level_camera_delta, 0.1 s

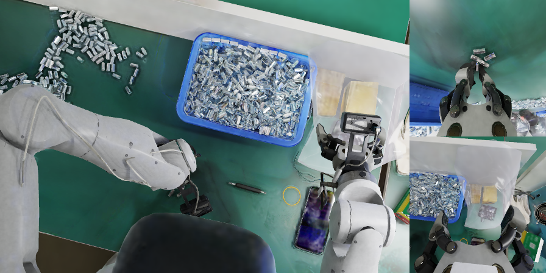R 303 1052 214, 10 54 83, 99 0 -11, 121. L -75 1254 132, 0 100 0, -90 0 -43, 6. Camera 1266, 0 98 18, 100 0 0

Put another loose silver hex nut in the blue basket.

L500500500500500500494
